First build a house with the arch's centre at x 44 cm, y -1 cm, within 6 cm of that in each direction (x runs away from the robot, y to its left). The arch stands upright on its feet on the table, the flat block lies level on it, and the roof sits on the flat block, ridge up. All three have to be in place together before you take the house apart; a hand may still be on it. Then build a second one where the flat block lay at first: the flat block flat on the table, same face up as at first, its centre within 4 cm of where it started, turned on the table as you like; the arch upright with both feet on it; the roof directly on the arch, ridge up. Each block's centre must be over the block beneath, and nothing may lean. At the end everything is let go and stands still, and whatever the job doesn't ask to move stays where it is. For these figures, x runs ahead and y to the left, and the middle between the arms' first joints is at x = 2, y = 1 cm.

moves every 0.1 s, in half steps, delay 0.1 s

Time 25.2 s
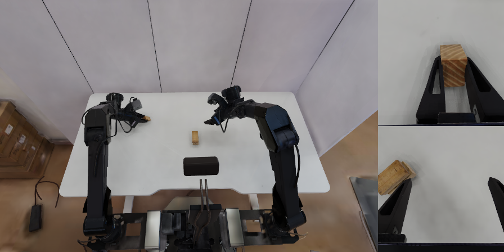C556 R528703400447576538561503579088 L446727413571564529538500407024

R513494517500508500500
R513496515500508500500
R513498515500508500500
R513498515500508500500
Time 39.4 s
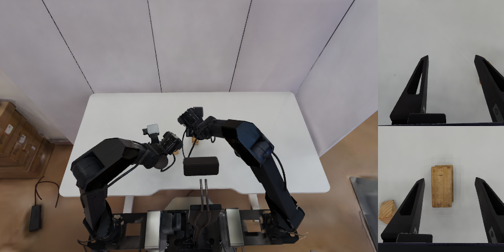C556 R512708384498582558600500503059 L467699364478564573596501528053

L455488488
L462492490
L464494490
L462494490
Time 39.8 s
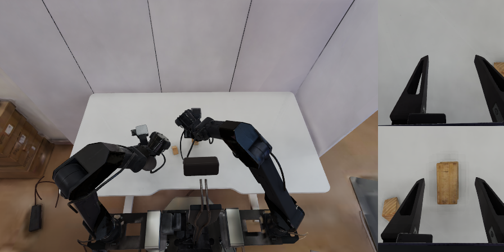C556 R510708383498582558600500504059 L456697361478565573596501528053

L468492492
L480494495
L484496495
L486498495
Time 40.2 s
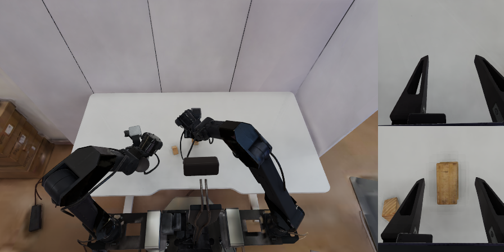C556 R510708383498582558600500504059 L451696359478564573596501528053

L484496495
L484496497
L484496497
L484496497
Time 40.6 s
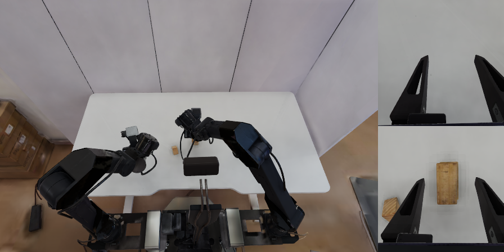C556 R510708383498582558600500504059 L448695358478565573596501528053

L490498497
L496498500
hold
hold
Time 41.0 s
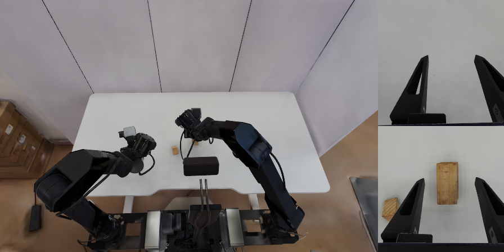C556 R510708383498582558600500504059 L447695358478564573596500528053

R498514498
R496528494
R498544492
R500554492
R500546494
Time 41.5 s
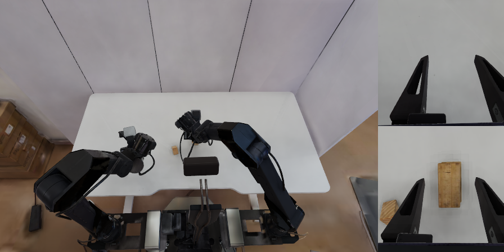C556 R509713383497581559600501503059 L447695358478564573596500528053

R502536496
R500522496
R500518496
R500512496498500500460
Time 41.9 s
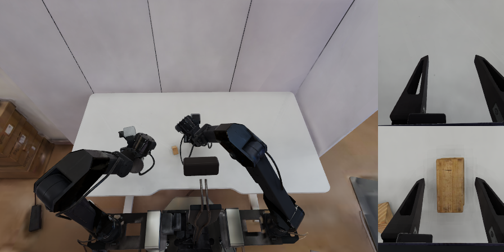C556 R510718383498581558600500503059 L447695358478564573596500528053

R500510496498500500460
R500506496498500500460
R500504498498500500472
R500504498498500500472
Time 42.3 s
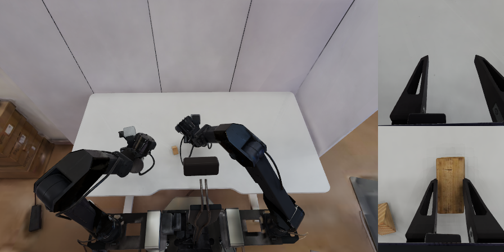C556 R510719383498581558600500503029 L447695358478564573596500528053

R500504498498500500472
R502494498
R502484498
R504468498
R506456500
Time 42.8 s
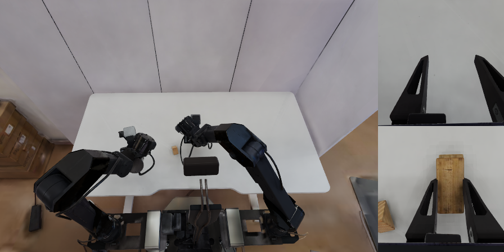C556 R510719382499582557600499503029 L447695358478564573596500528053

R506460504
R512474507
R516488505
R516492503
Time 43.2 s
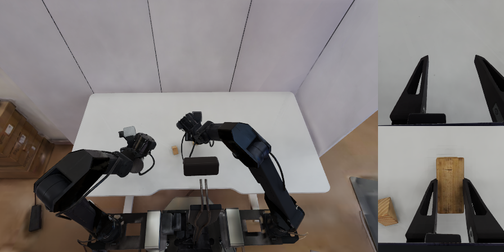C556 R512713382498582557600500503029 L447695358478564573596500528053

R508492502
R502492502
R500494502
R500494502
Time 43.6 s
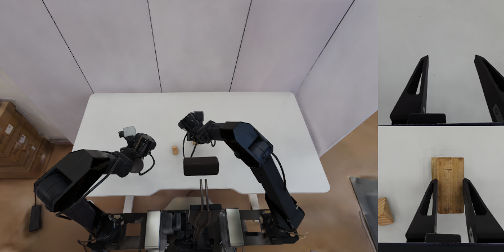C556 R513713382498582557600500503029 L447695358478564573596500528053

R502494502
R502496502
hold
hold
hold
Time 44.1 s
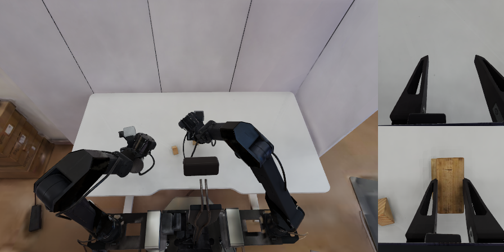C556 R513713382498582557600500503029 L447695358478564573596500528053

R520498501
R540498502500504500490
R564496503500510500490
R572496502500512500490
R578496502500512498490
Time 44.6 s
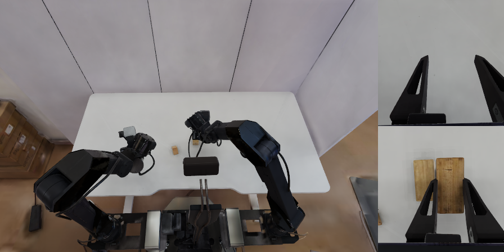C556 R521712382500582557600500500029 L447695358478564573596500528053

R578496502500512498490
R578498502500512500490
R578498500500514500490
R578498500500516500490
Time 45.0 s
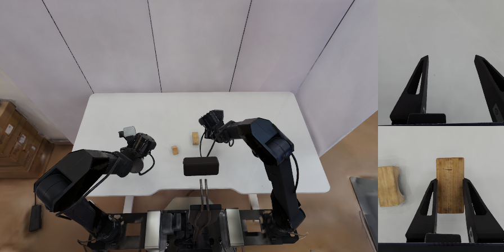C556 R534712383504582557600500493029 L447695358478564573596500528053

R576498502500516500490
R578500502500516500490
R578500502500516500490
R578500502500516500490
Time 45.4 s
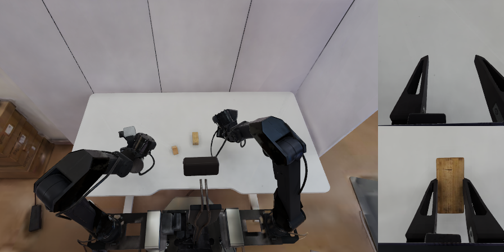C556 R550712383511582557598500482029 L447695358478564573596500528053

R578500502500516500490
R578502500500516500490
R578502500500518500490
R578502502500518500490
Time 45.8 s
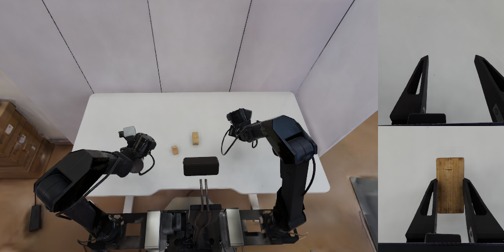C556 R565712384516582555596500472029 L447695358478564573596500528053

R576502502500518500490
R578502502500518500490
R576504500500516500490
R578504502500518500490
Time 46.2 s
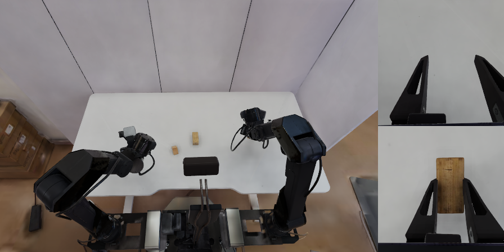C556 R578712384522582553593500462029 L447695358478564573596500528053

R578506500500518500490
R578506502500518500490
R578508500500518500490
R578508502500516500490
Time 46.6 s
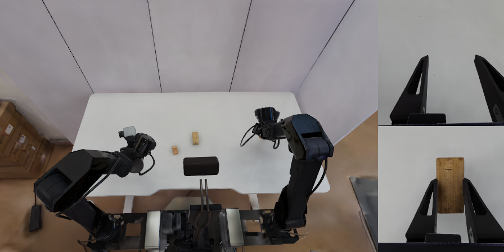C556 R595713385528581551587500451029 L447695358478564573596500528053

R576510500498516500490
R578514500498516500490
R576514502500516500490
R576514502500516500490
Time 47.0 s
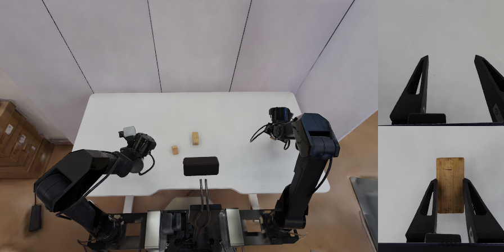C556 R607714384533582547583500444029 L447695358478564573596500528053

R576514504500514500490
R576518504500514500490
R572520504500512500490
R548514503500508500490
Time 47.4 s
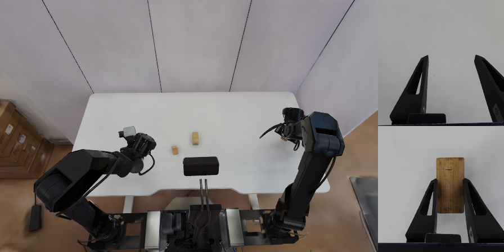C556 R623717384537582544577500436029 L447695358478564573596500528053

R538516504500506500490
R532518506500506500490
R534522504500506500490
R528518501
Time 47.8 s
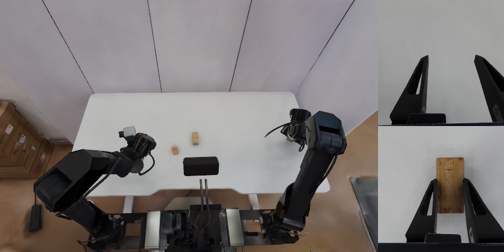C556 R631720385539582542574499432029 L447695358478564573596500528053

R516518503500502500490
R508516504
R504518502500502500490
R504518500
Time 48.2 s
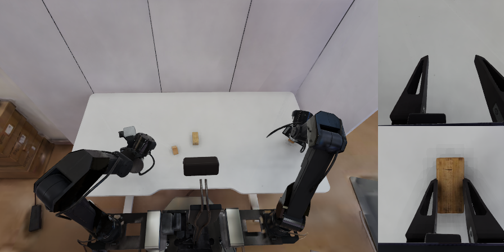C556 R634723385540582542573500432029 L447695358478564573596500528053

R502514500
R500516498
R500518498
R500514498500502500530
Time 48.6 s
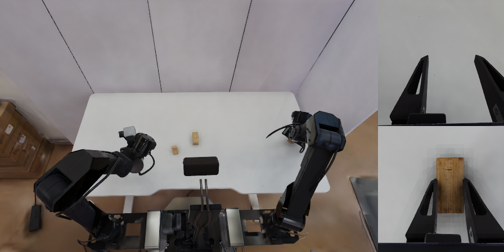C556 R634725386540581542573500431029 L447695358478564573596500528053

R500510498500502500530
R500504498500500500525
R500504498498500500507
R500504498
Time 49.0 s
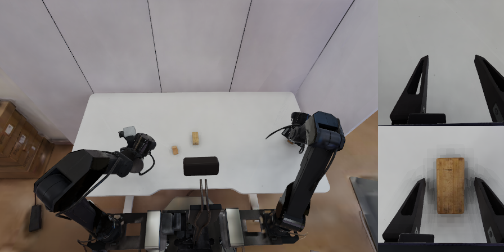C556 R634726386540581543573500431057 L447695358478564573596500528053

hold
hold
hold
hold
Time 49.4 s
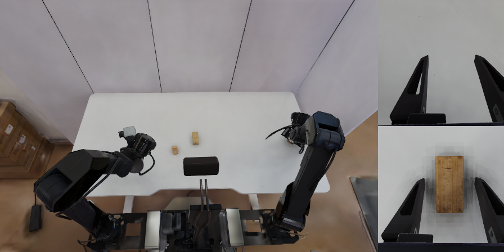C556 R634727385540581542573500431058 L447695358478564573596500528053

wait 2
R498484500
R498466502
R476454503502496500500
R454450508504492500500
R432464504502488500500
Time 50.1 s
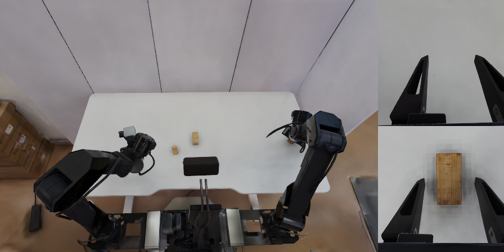C556 R632722384539582541573499432058 L447695358478564573596500528053

R428476502500488500500
R424484498500486500500
R424488496500486500500
R424488496500486502500
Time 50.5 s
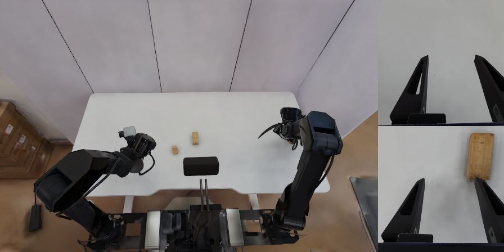C556 R620718385537582544577500437058 L447695358478564573596500528053

R424490498498486502500
R424492498498486500500
R422492498500484500500
R422492500500484502500
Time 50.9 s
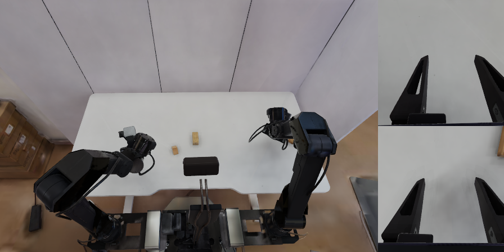C556 R604716385532583546583499445058 L447695358478564573596500528053

R424494498498484502500
R424494498498484500500
R424492502500484500500
R422492502500482502500
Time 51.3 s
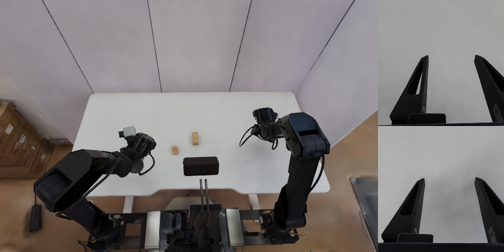C556 R590716384527584548588499453058 L447695358478564573596500528053

R424494500500482502500
R424496500500482502500
R424496500500482502500
R424496500500484500500
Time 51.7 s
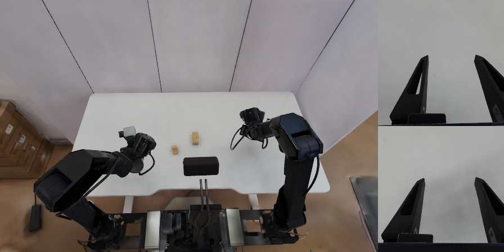C556 R576715384520584550593499464058 L447695358478564573596500528053

R424498500500484500500
R422498500498482502500
R422500500498484502500
R422498500500484502500
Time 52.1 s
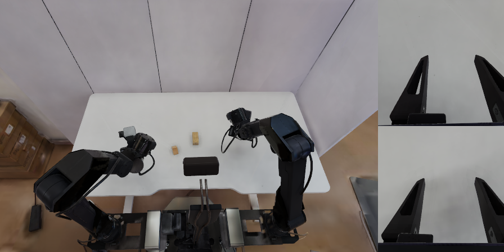C556 R562715384515585551596499473058 L447695358478564573596500528053

R422500498500482500500
R424498498498484500500
R424498500498486500500
R422498500500486502500
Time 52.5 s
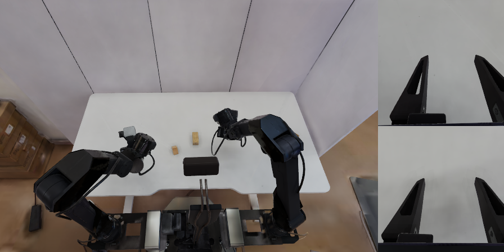C556 R548715384509585551599499484058 L447695358478564573596500528053

R422500498500484502500
R422500498498486500500
R422500498498486500500
R422498500500486502500
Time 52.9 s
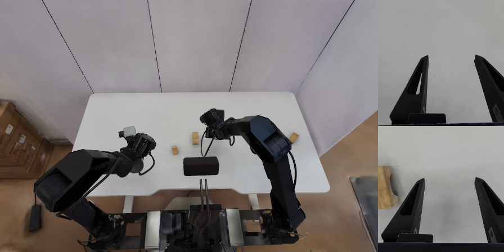C556 R534715383505586551600499493058 L447695358478564573596500528053

R428498498500488502500
R452498499500494502500
R458500500500494500500
R460500498500494500500
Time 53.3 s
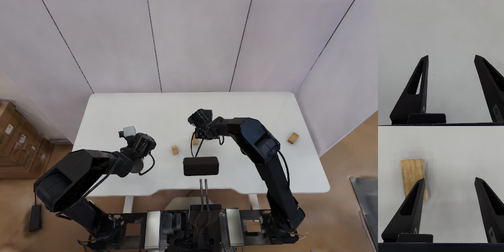C556 R522714383501586551600499499058 L447695358478564573596500528053

R460500500
R466500498500496502500
R480498501
R484498499500498500500
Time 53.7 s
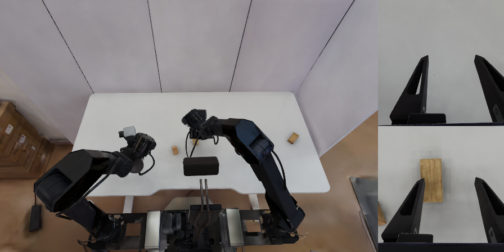C556 R516714383499586551600499502058 L447695358478564573596500528053

R482498499
R478500499500496500500
R480500499
R482500499
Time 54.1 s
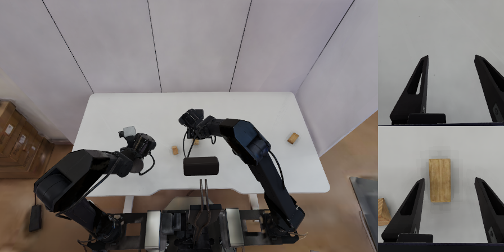C556 R513714383499586551600499503058 L447695358478564573596500528053

R484498499
R488498499
R494498500
hold
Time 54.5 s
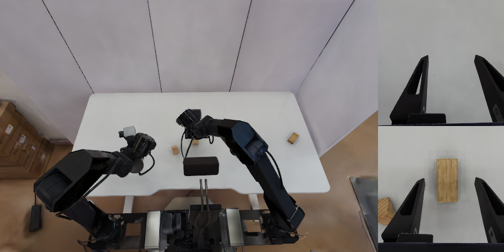C556 R511714383499586551600499504058 L447695358478564573596500528053

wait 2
R498514498
R496530498
R498546496
R502554494
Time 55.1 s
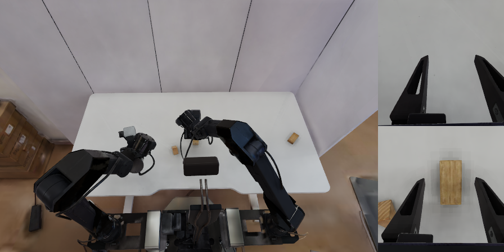C556 R510717383498586551600500504058 L447695358478564573596500528053

R504546496
R504534496
R502522498
R502516498
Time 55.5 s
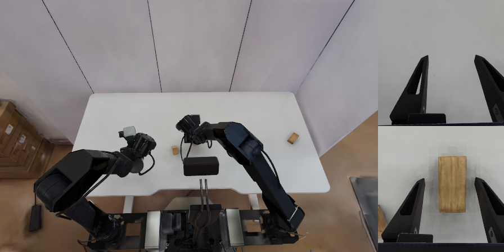C556 R510724383498586551600500504058 L447695358478564573596500528053

R502510498498500502460
R502508498498500502460
R502504498500500500460
R502504498500500500472
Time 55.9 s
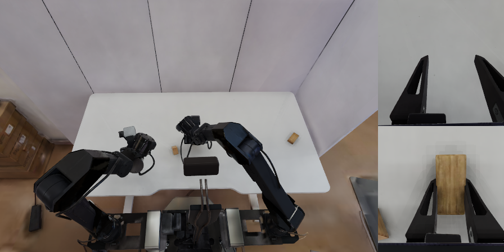C556 R510725383498586551600500504029 L447695358478564573596500528053

R502502498498500500472
R504502498498500500472
R502486500
R504468498
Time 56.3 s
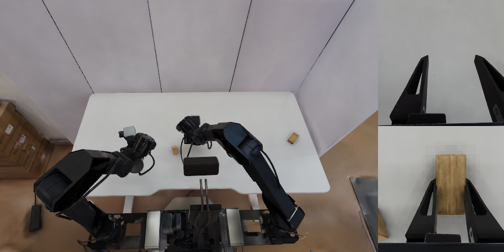C556 R510725383498586551600500504029 L447695358478564573596500528053

R526458501500504500490
R542450508504510502490
R561458511502512502490
R572472508500512500490
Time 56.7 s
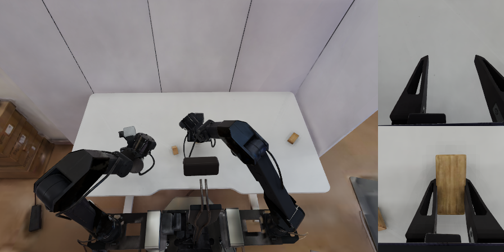C556 R515719383499586550600500501029 L447695358478564573596500528053

R576482506500514500490
R574484506502514500490
R572486506502516500490
R574488506502516500490
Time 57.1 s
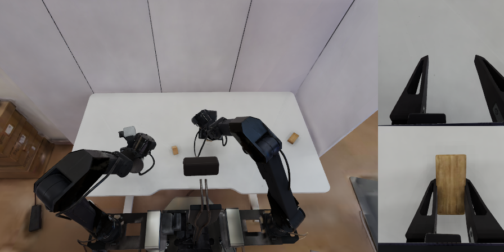C556 R529717383504587550600500492029 L447695358478564573596500528053

R574490506502516500490
R576490506502516500490
R576492506502518500490
R576492506500518500490
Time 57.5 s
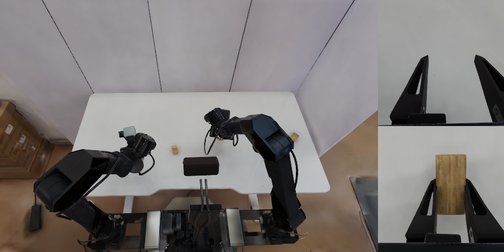C556 R543716384510587549598500481029 L447695358478564573596500528053

R576492506500518500490
R576492508502518500490
R574494506502520500490
R574496506502520500490
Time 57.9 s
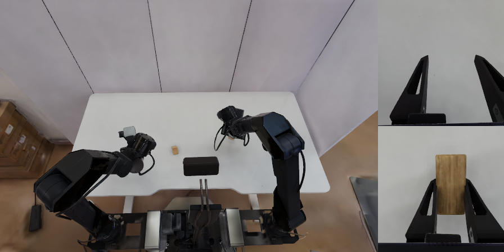C556 R557715385516587547595499470029 L447695358478564573596500528053

R574496506502518500490
R576496506502518500490
R576496506502518500490
R576498506502518500490
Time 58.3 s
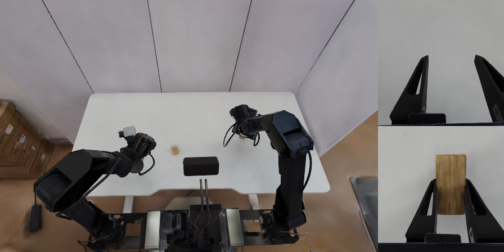C556 R569715386521587546591499459029 L447695358478564573596500528053

R576498506500518500490
R576498504500518500490
R574498506502518500490
R574498504502516500490
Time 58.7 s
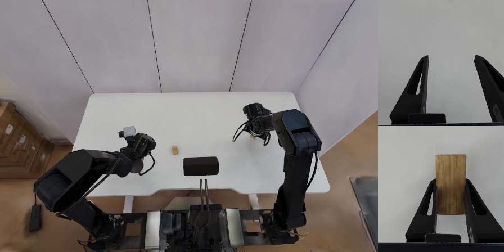C556 R585716387527587542585499448029 L447695358478564573596500528053

R574498506502516502490
R576498504502516500490
R576498506502516500490
R570500506500514500490
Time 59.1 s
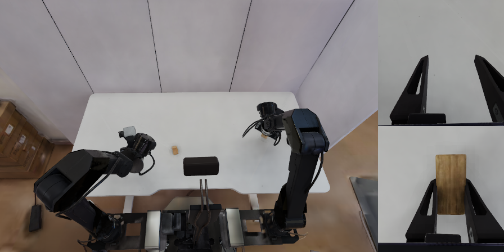C556 R598716387530586540580500440029 L447695358478564573596500528053

R548500505500508500490
R540500506502506500490
R536498506502506500490
R540498506502506500490
